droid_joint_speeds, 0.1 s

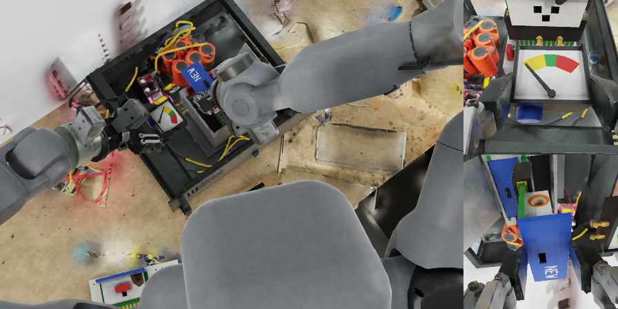R joints -118 -67 80 118 -27 9 -44, 449 7 236, 43 19 -88, -44 90 -3, 42. L joints 129 24 -69 -119 -71 4 12, 419 98 206, 34 -70 -63, -90 -44 0, 60. Camera 4 45 1293, 28 -5 -96, -19 -98 0

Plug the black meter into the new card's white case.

[0.00, 0.00, 0.00, 0.00, 0.00, 0.00, 0.00, 1.00, 0.08, 0.15, -0.05, 0.03, -0.08, -0.03, -0.10, 0.78]
